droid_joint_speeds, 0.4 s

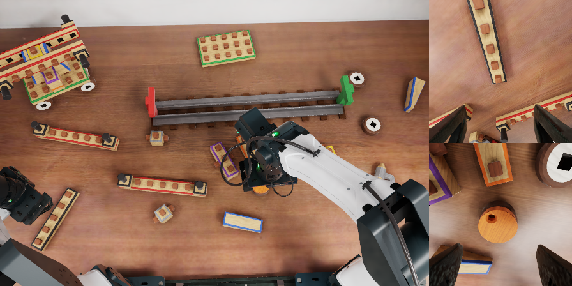R joints 33 98 62 -54 0 26, 244 -89 75, 0 1 -100, 12 -99 -1, 74. L joints 44 86 64 -64 6 -98, 202 419 134, 12 -4 -99, 61 79 4, 67. Camera 31 29 898, 35 0 -94, -3 -100 -1

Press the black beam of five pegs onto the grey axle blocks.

[0.00, 0.00, 0.00, 0.00, 0.00, 0.00, 0.21, 0.00, 0.17, -0.36, 0.49, -0.07, -0.11, 0.29]
